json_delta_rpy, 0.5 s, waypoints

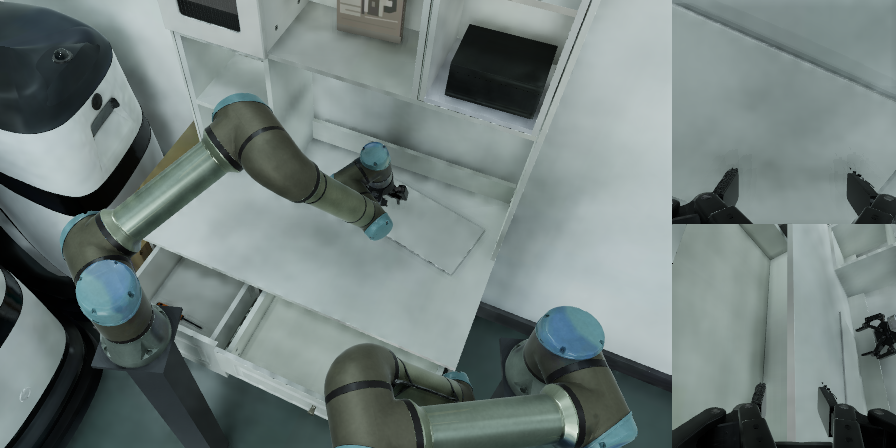R 25 -155 63, 85 23 -47, 51 -17 84, 46. L 613 -89 43, 30 -12 -94, 18 98 -7, 88. Camera -522 -57 1482, 58 6 -81, 10 -99 0

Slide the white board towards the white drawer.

{"right": {"rotation": {"roll": 0.0, "pitch": -0.1, "yaw": 0.0}, "grip": 0.53}, "left": {"position": {"x": 56.3, "y": -120.8, "z": -19.6}, "rotation": {"roll": 1.2, "pitch": -5.5, "yaw": -15.3}}}
